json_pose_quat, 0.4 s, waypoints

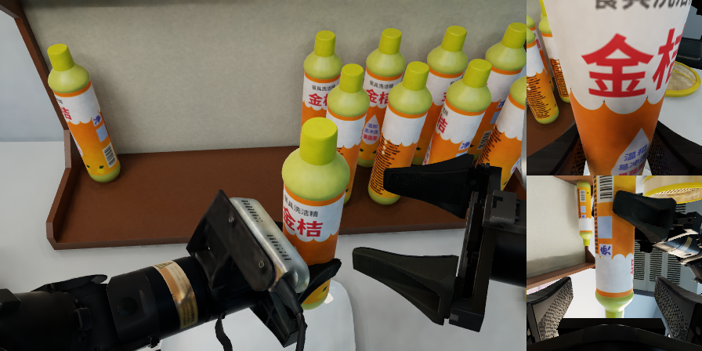R 241 -63 267, 42 89 -17, -90 43 2, 83. L 267 -13 183, 47 -84 -27, -87 -49 1, 42. Camera 22 32 550, 69 0 -72, -1 -100 -1
{"right": {"position": [0.241, -0.063, 0.267], "rotation": [0.541, -0.405, 0.649, 0.350], "gripper": 0.083}, "left": {"position": [0.267, -0.013, 0.183], "rotation": [0.306, 0.691, -0.399, 0.519], "gripper": 0.042}}

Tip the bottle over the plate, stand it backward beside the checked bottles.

{"right": {"position": [0.270, -0.005, 0.267], "rotation": [0.542, -0.405, 0.650, 0.346], "gripper": 0.084}, "left": {"rotation": [0.305, 0.690, -0.400, 0.520], "gripper": 0.000}}
